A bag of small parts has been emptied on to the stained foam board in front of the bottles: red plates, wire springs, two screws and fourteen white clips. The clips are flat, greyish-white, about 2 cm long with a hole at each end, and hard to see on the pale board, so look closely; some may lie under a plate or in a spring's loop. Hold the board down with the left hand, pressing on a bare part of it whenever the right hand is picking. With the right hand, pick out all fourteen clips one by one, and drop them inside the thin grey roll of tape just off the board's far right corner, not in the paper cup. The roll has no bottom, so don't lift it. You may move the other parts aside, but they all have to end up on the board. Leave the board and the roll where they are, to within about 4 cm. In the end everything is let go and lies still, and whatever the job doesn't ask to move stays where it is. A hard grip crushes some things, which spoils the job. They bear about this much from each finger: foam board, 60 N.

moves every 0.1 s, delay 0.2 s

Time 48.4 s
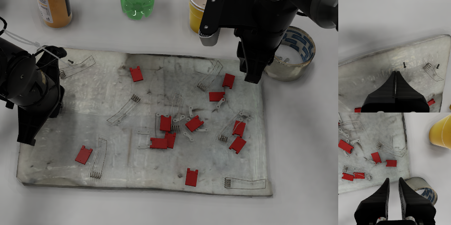C564 R541661352498600503520497598016 L467674338512596524521474594000

R425506454494487502500 L494514492496500502500
R434509458495491501500 L494513492496500502500
R442510463496494501500 L494513492496500502500
R459511472497498501500 L494513492496500502500
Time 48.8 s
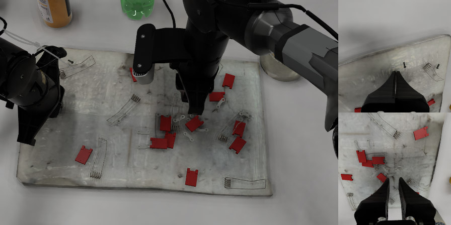C564 R518663339495600498503502600016 L467674338512596524521474594000

R473512481 L494514491496500502500
R485508490 L494513492496500502500
R491504495 L494513492496500502500
R494501496 L494513492496500502500
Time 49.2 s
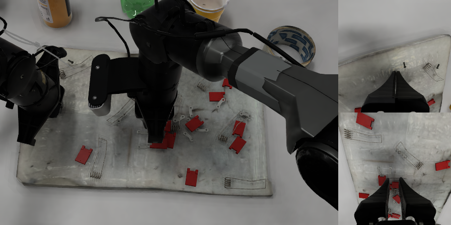C564 R506667330496600495498505600016 L467674338512596524521474594000

R495500496 L494513491496500502500
R495500496 L494513491496500502500
R495500496 L494513492496500502500
R496500497 L494513492496500502500
R497500498 L494513491496500502500
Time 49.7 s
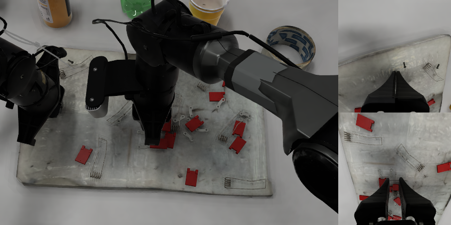C564 R505667330496600495499505600016 L467674338512596524521474594000

R498500499 L494513492496500502500
L494513492496500502500
L494513491496500502500
L494513492496500502500
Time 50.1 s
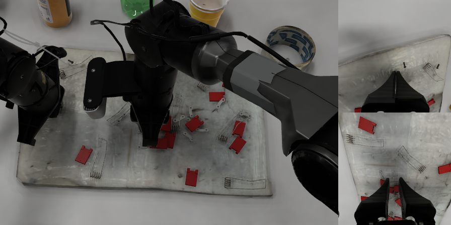C564 R504667329495600494500506600016 L467674338512596524521474594000

R496504498501499500500 L494513492496500502500
R491509496 L494513492496500502500
R492512496 L494513491496500502500
R497513498 L494513491496500502500
R501513499 L494513492496500502500
R502513500 L494513492496500502500
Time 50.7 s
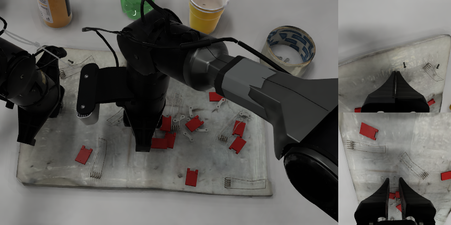C564 R502670328495600495498505600016 L467674338512596524521474594000

R503514500 L494513491496500502500
R503514499 L494513492496500502500
R503510499 L494513492496500502500
R503508499 L494513492496500502500
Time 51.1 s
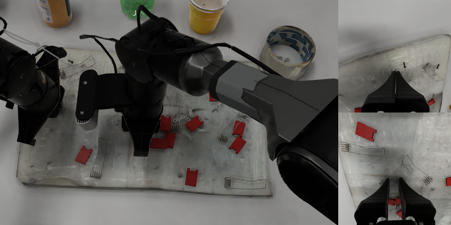C564 R501673328495600496498504600016 L467674338512596524521474594000

R503508499500500499484 L494514491496500502500
R503508499500500499484 L494514492496500502500
R503508502501500499495 L494514492496500502500
R503508502501500499495 L494514491496500502500
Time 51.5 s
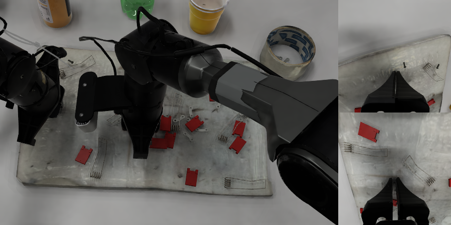C564 R501673327494600495498505600005 L467674338512596524521474594000

R503508502500500499495 L494514491496500502500
R503508502 L494514491496500502500
R503508502 L494514492496500502500
R503508502 L494514491496500502500
R503508502 L494514491496500502500
R503508502 L494514491496500502500
R503508502 L494514492496500502500
R503508502 L494515491496500502500
R503508502 L494515491496500502500
R503500502 L494514491496500502500
R502492502 L494514492496500502500
R507473505501502499495 L494515492496500502500
R513455509501504499495 L494514491496500502500
R537457522501517499495 L494514491496500502500
R558467536502529500495 L494514492496500502500
R573481545502542500495 L494514491496500502500
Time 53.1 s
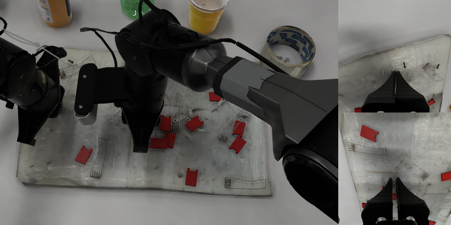C564 R502667329494600496502504600005 L467674338512596524521474594000

R578489545502549499495 L494513491496500502500
R576491544502553500495 L494513491496500502500
R573490544504555500495 L494513491496500502500
R573490544504554500495 L494513491496500502500
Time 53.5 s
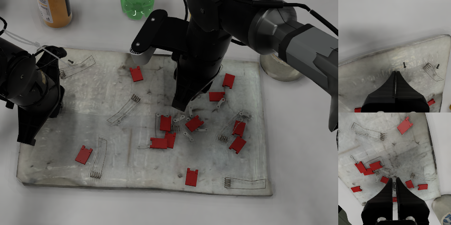C564 R523662342494600500546503589005 L467674338512596524521474594000

R574490545504553500495 L494513491496500502500
R575490547504546500495 L494513491496500502500
R576494546502539500495 L494513491496500502500
R560512533500523499495 L494512491496500502500
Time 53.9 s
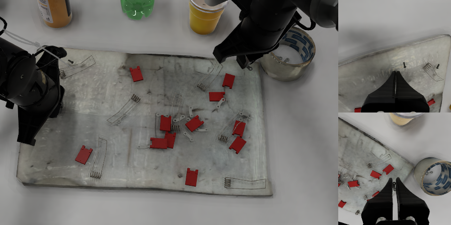C564 R546660358496600508588500547005 L467674338512596524521474594000

R543528520499511499495 L494512491496500502500
R523532508499503499495 L494512491496500502500
R510527504 L494512491496500502500
R504514501500499499514 L494512491496500502500
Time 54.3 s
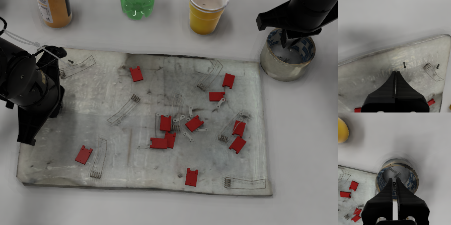C564 R563666368498600509598500520005 L467674338512596524521474594000

R505504500500499499509 L494512491496500502500
R505498500500499499506 L494511491496500502500
R505497500 L494511492496500502500
R505497500 L494511491496500502500
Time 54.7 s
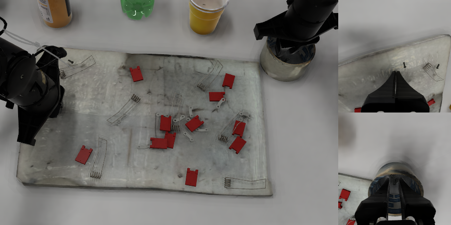C564 R564671369498600509598500520015 L467674338512596524521474594000

R505497500 L494511491496500502500
R504497500 L494511491496500502500
R503497500 L494511491496500502500
R502497500 L494511491496500502500
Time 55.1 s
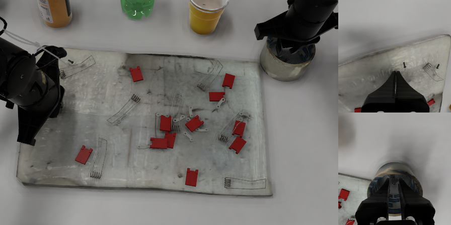C564 R564671369498600509598500521014 L467674338512596524521474594000

R501498500 L494511491496500502500
R500498500 L494510491496500502500
R500498500 L494510491496500502500
R500498499 L494510491496500502500
L494510491496500502500
L494510491496500502500
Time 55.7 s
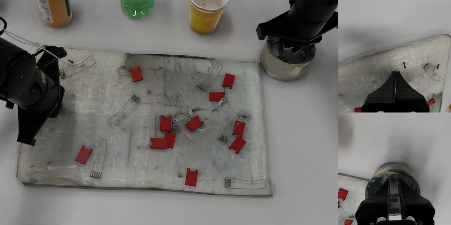C564 R565671369499600509598499521014 L467674338512596524521474594000

L494510491496500502500
L494510491496500502500
L494510492496500502500
R500493500 L494510491496500502500
R500485500 L494510491496500502500
R492471495499501501500 L494510491496500502500
R483459490500503503500 L494510491496500502500
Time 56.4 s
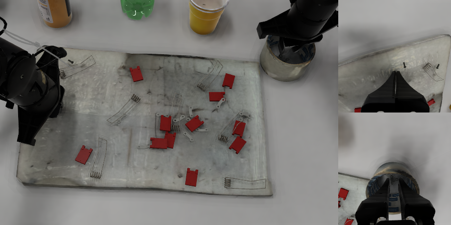C564 R565670369499600509598499521014 L467674338512596524521474594000

R462468477498507505500 L494510491496500502500
R444483467497510507500 L494510491496500502500
R432500459495512509500 L494510491496500502500
R429509456494513510500 L494509491496500502500
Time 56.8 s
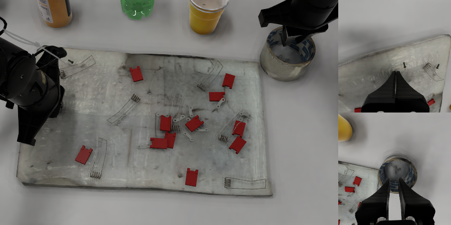C564 R560659365498600508598501518014 L467674338512596524521474594000

R432513459495514510500 L494509491496500502500
R434515462496513510500 L494510491496500502500
R443517468498511508500 L494510491496500502500
R451518473499508506500 L494510491496500502500
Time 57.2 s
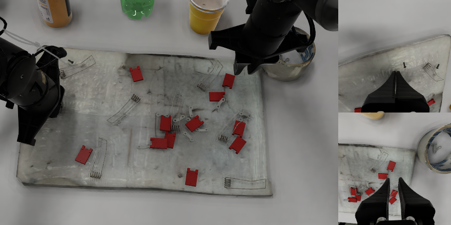C564 R539661350490600502599510505014 L467674338512596524521474594000

R465516482500505504500 L494509491496500502500
R476514489500503502500 L494510491496500502500
R486509496 L494510491496500502500
R492507498 L494510491496500502500
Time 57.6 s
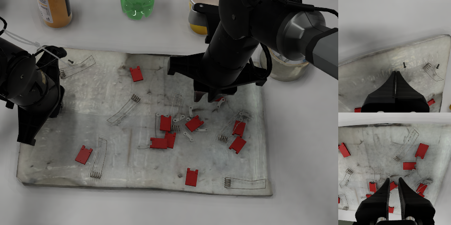C564 R526666341486599501599514498014 L467674338512596524521474594000

R495506498 L494510491496500502500
R495506498 L494510491496500502500
R495506498 L494510491496500502500
R496505499 L494510491496500502500
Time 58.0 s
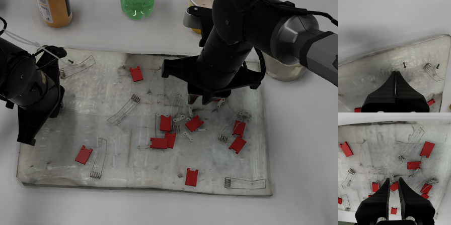C564 R524667341486599502599515498014 L467674338512596524521474594000

R497504499 L494510491496500502500
R497503499 L494510491496500502500
R498501499 L494510491496500502500
L494510491496500502500
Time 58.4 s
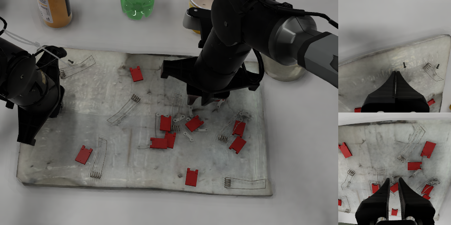C564 R524668341485599502599515497014 L467674338512596524521474594000

L494510491496500502500
L494510491496500502500
R498505500 L494510491496500502500
R496510499500501501500 L494510491496500502500
R497513499 L494510491496500502500
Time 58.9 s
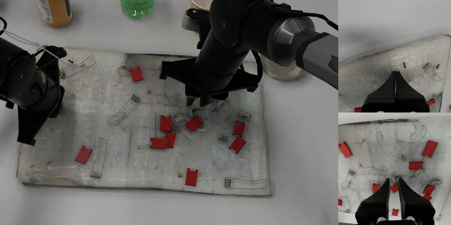C564 R523668341485599502599515496014 L467674338512596524521474594000

R498514499 L494510491496500502500
R499512500 L494510491496500502500
R499511500 L494511491496500502500
R500512500 L494511491496500502500
